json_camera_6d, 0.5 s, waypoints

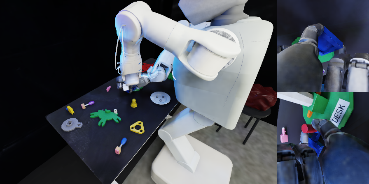R -25 -71 982, -44 -9 89, 89 -19 42, 19, tips -45 -80 199, -43 -106 199, -26 -75 100, -5 -78 93, 13 -85 83. L -88 -9 940, 1 77 64, -78 -39 49, 53, tips -48 66 199, -49 131 200, -25 77 99, -4 79 94, 15 84 84. Camera 622, 0 -79 -62
{"right": {"position": [-0.025, -0.071, 0.982], "rotation": [-0.130, -0.979, -0.160, 0.890, -0.186, 0.417], "gripper": 0.019, "thumb": [-0.045, -0.080, 0.199], "index": [-0.043, -0.106, 0.199], "middle": [-0.026, -0.075, 0.100], "ring": [-0.005, -0.078, 0.093], "little": [0.013, -0.085, 0.083]}, "left": {"position": [-0.088, -0.009, 0.940], "rotation": [-0.631, 0.498, -0.595, -0.776, -0.394, 0.493], "gripper": 0.053, "thumb": [-0.048, 0.066, 0.199], "index": [-0.049, 0.131, 0.200], "middle": [-0.025, 0.077, 0.099], "ring": [-0.004, 0.079, 0.094], "little": [0.015, 0.084, 0.084]}}

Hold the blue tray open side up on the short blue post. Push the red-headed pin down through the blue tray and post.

{"right": {"position": [-0.025, -0.071, 0.982], "rotation": [-0.129, -0.979, -0.160, 0.890, -0.186, 0.417], "gripper": 0.011, "thumb": [-0.043, -0.084, 0.198], "index": [-0.042, -0.104, 0.197], "middle": [-0.026, -0.076, 0.100], "ring": [-0.005, -0.078, 0.093], "little": [0.013, -0.085, 0.083]}, "left": {"position": [-0.088, -0.009, 0.940], "rotation": [-0.630, 0.498, -0.595, -0.776, -0.394, 0.492], "gripper": 0.008, "thumb": [-0.048, 0.066, 0.199], "index": [-0.049, 0.131, 0.200], "middle": [-0.025, 0.077, 0.099], "ring": [-0.004, 0.079, 0.094], "little": [0.015, 0.084, 0.084]}}
